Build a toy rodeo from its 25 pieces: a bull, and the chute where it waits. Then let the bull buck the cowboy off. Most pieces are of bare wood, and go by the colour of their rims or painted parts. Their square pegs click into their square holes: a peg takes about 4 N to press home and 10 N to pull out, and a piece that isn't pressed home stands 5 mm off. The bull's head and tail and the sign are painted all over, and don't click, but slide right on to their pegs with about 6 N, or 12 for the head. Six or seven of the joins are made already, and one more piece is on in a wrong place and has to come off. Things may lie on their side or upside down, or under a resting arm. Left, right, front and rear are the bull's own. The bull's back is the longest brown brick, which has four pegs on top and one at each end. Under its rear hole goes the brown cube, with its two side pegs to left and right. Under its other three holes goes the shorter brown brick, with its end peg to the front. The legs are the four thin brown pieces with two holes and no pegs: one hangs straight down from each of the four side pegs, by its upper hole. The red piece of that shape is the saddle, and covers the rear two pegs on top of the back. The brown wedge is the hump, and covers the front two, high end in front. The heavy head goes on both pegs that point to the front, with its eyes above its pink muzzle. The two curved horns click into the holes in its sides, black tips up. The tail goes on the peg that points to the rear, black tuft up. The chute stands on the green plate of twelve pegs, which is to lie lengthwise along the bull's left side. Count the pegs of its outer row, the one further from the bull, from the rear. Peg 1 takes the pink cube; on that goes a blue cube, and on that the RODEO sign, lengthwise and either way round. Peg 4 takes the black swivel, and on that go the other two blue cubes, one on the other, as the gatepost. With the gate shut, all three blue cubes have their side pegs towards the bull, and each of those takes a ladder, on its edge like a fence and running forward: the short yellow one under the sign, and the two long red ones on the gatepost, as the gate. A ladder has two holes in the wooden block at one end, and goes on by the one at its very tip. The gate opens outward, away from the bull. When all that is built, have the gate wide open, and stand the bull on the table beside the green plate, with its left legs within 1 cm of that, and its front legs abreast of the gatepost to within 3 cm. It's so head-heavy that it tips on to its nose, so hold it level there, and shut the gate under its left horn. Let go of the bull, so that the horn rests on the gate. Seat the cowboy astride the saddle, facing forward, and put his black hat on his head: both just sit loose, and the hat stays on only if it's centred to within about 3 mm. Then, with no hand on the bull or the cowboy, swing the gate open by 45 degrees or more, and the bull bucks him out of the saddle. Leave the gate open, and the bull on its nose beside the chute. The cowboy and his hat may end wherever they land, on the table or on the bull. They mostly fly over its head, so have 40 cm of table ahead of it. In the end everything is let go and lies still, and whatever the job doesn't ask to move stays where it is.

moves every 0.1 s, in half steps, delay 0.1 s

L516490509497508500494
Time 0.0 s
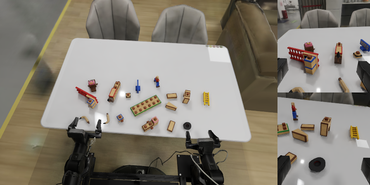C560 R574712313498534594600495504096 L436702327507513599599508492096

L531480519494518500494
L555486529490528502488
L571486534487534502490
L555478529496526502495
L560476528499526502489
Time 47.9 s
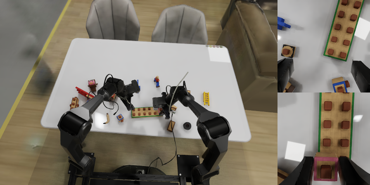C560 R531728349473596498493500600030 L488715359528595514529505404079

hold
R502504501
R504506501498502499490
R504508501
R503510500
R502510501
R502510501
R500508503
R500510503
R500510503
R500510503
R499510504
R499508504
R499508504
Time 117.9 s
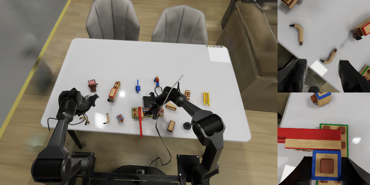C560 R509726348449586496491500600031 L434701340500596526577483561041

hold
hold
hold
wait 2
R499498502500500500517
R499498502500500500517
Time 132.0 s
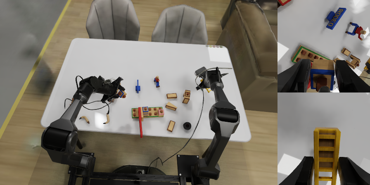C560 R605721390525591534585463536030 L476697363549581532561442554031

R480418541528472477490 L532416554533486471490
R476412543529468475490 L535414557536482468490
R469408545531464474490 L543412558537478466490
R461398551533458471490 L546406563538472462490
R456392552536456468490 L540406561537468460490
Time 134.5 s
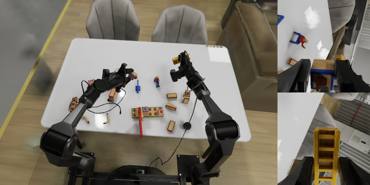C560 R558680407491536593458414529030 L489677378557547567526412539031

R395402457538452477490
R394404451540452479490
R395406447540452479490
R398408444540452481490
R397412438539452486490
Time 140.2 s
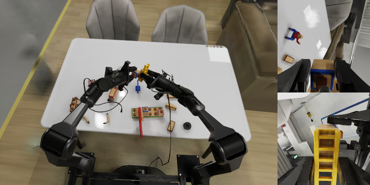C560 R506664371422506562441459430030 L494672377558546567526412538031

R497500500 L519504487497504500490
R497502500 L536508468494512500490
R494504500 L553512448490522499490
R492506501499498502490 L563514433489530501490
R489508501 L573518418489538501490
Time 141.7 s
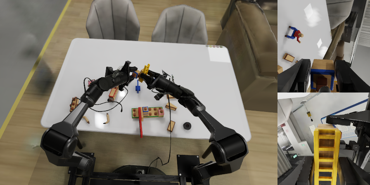C560 R506663371422506562441460430030 L494672377559547566527412539031

R490506505 L552512442492520501490
R492504503 L538508459493512499490
R492504503 L528506471494506498490
R495502503 L517504483497502497490
R495502503499500502490 L515504486497502497490
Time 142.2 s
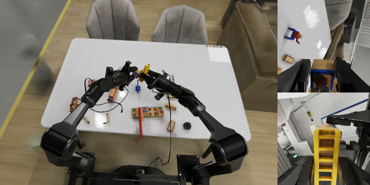C560 R506663371422506563441460430030 L495672377558546567527411538031

R495502503 L509502492498502499490
R495502503 L503502497500500500490
R495502503 L503502497
R495502503 L499502502501498498490
R497502503 L495502506
R497502503 L495502506500498497490
L496500505500500500490
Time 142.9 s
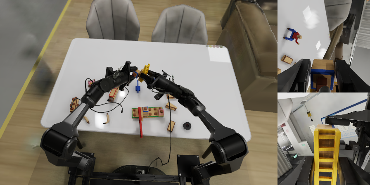C560 R506663371422506562441460430030 L494672378558545568525411538031

L497502503500502506490
L501502498
L508504494499502502490
L511504491
L511504491
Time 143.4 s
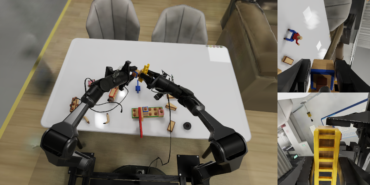C560 R506664371422506562441459430030 L494672378557546568527411538031

L509504492
L511504491
L511504491
L511504491
L511504491
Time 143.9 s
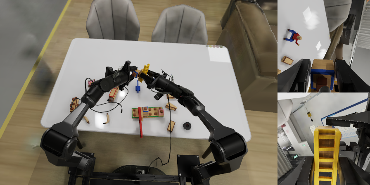C560 R506664371422506562441459430030 L494672378557546568526411538031

L508504491
L508504491
L508504491
L507504492
L507502492
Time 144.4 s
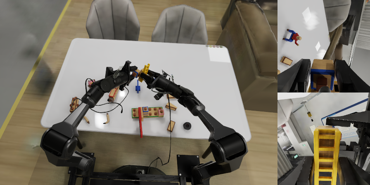C560 R506664371422506563441459430030 L494672378557545569526411538031

L507504492
L507504492
L507504492
L505502494
L505502494
L505502494
L504502495
L504502495
L504502495
L505502494
L504502495
L504502495
L503502497
L503502497
L504502495
L504502495
L486516504497500500490
L472526508
L470526511
L470516516
R502496501 L470512522499494502490
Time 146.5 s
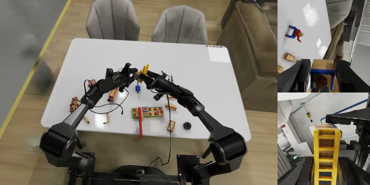C560 R505664371422506562441459430030 L495674376560545566526411537031

R502496501 L472512521499492502490
R503496503 L472512521499492502490
R503496503 L479504521499492502490
R503496503 L486494520499492502490
R503496503 L490494518499494502490
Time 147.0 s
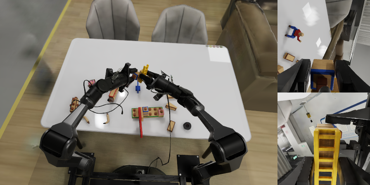C560 R505664371422506562442459430030 L494674376560546566526411538031

R503498503 L492496519500494503490
L492500519
L490502518500494500490
L490502515
L490502515
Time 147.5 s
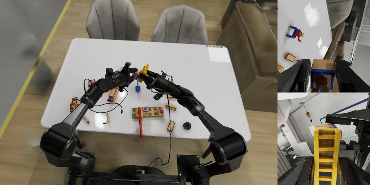C560 R505664371421506562442459430030 L494673376559547565527412538031

L488500514
L488498514
L490498515
L491496516
L493498518
L493498518
L494500516
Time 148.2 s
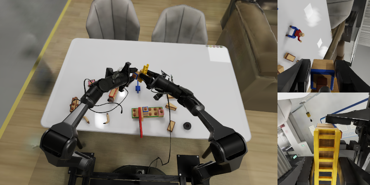C560 R505664371422506562442459430030 L494673376559547565527412539031

L493502515
L491502513
L491502513
L490500512
L491498511
L492498512
L492496512
L494496513
L495498515
L495498515
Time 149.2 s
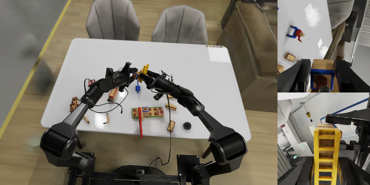C560 R505664371422506562442459430030 L495673376559547565527412539031

L494498513
L495498512
L497498510
L497498510
L497498510
L495498509
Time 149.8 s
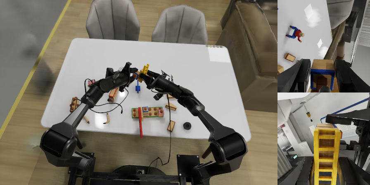C560 R505664371422506562442459430030 L495673376559547566527412539031

L495498509
L495498509
L495498509
L495498509
L496498507
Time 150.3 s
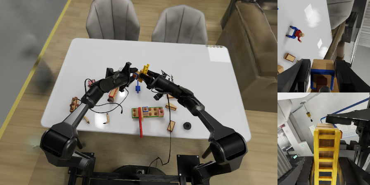C560 R506664371422506562441459430030 L495673376559547566527412539031

L496498507
L496498507
L496498505
L496498505
L496498505
R497498497 L496498505
L496498505
L496498505
L496498505
L497498503
L497498503
L497498503
L497498503
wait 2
L504500495501500498490
L512502489501502496490
R498502499 L526508472495508496490
R496504499 L539512457490514497490
R493506499497498500490 L551518438487522497490
R489510498 L565524419483532498490
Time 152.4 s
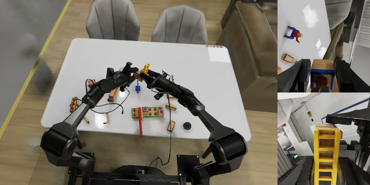C560 R506664372422506563441459431030 L496673377559546567526411538031

R489508498 L558522423484526500490
R489508498 L551520428485522503490
R489506498 L550520430480522501490
R487506497 L550520427477522499490
R489506498 L551520428476528498490
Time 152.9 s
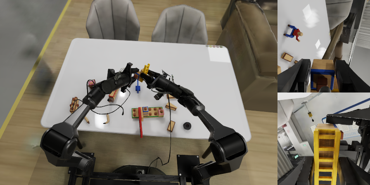C560 R506664372423506563440459431030 L496673376558546567524411539031

R489506498 L553520429476532498490
R489504498 L554518431482534500490
R490504499 L556516432486536504490
R490506499 L553516432490530505490
R490506499 L553514432493526505490
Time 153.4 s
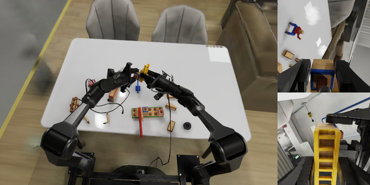C560 R506664372423506563441458431030 L496674376560547565524412541031

R494504498 L535510453497518503490
R494500498 L520506470500510503490
R495500496 L511502481502506501490
R497498497503498500490 L505500488502504501490
R497498497 L501498493502502501490
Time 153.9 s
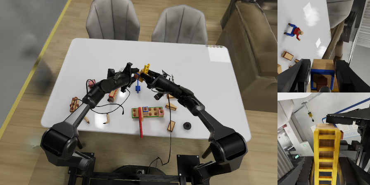C560 R506664372423506563440459431030 L497674376560546566524412540031

R498498496 L497498497503500503490
R500498497 L492496501504498501490
R498498496 L492496501
R498498496 L488496505
R498498496 L485496508503498497490
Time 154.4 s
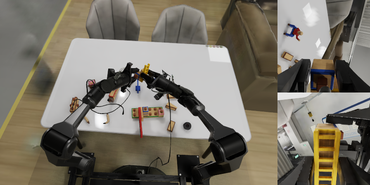C560 R506664372423506563440459431030 L497673376560546566525411539031

R498498496 L486496507
R497500495 L486498507504500501490
R497502495 L488496505505500507490
R498502496 L492500501502498504490
L495502496
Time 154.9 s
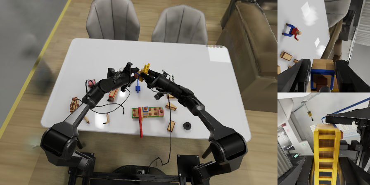C560 R506664372423506563441460430030 L497673376561544566525411537031

L497502495
L495500496
L494500498
L494500498
L494500498
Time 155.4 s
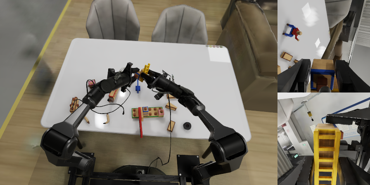C560 R507664372423506563441459431030 L497673376560545566525411538031

L494500498
L494500498
L496500499
hold
hold
hold
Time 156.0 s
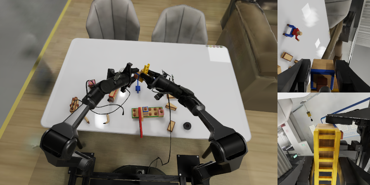C560 R506664371422506562441459430030 L496673376560545567525411538031

R499500502498502499518
R500500503498502499518
R500500503500502500515
R505504507 L503500497
R505506510 L505498497
R503506508 L505498497
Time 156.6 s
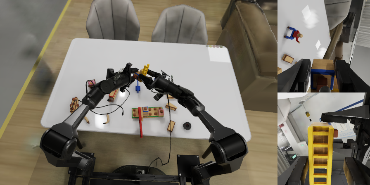C560 R505663370421505561442459429046 L496673376558545568526411537031

R505506507 L504498495
R514506496 L488514505504502511490
R526506485498500499500 L469530515509504526490
R536504476 L457544519513508540490
R539498470 L452554519515512547490
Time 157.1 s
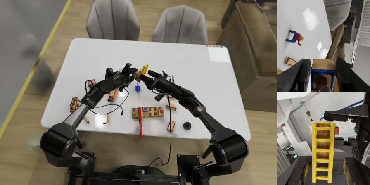C560 R507664369422505562441459430046 L493675378556546569532411533031

R536496468 L456558518515516550490
R534498466 L457556516514516549490
R524502478 L463554513514518549490
R512506489 L464554511511520549490
R504508495 L469552508511524549490
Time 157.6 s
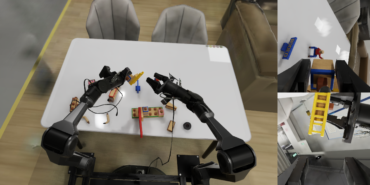C560 R514662364422504562442460429046 L484684381547555569561423520031

R503508500 L471550506509526548490
R503508500 L475548505509526548490
R503508500 L476548503508528546490
R503506500 L480546501508530543490
R500506500 L482544500508530543490
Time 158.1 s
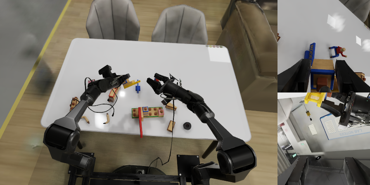C560 R514662364421505562442460429046 L478693382541565564584446500031

L484542500508532543490
L487542500506534542490
L490540499506536542490
L491536498506536539490
L494530498507536538490
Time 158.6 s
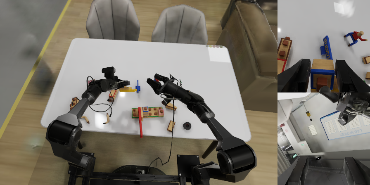C560 R514662363421505562442460429046 L476700381537572558593468480031

L497528497506538536490
L498528499506538536490
L501528496504540535490
L502530494504542535490
L505528491503542534490
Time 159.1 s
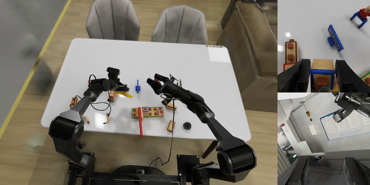C560 R514662363421505562442460429046 L475706380534579552589491455031

L508528491503544534490
L512526489502544531490
L513526488502546531490
L515526486501546530490
L514526483501546530490
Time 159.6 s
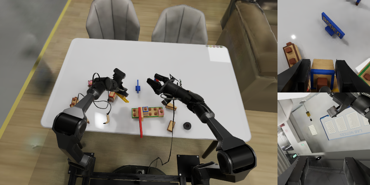C560 R514662363421505562442460429046 L476711379531584544573508432031

L514526483501546530490
L514526483499546528490
L516524482499546528490
L514524480498548527490
L513524479498548527490
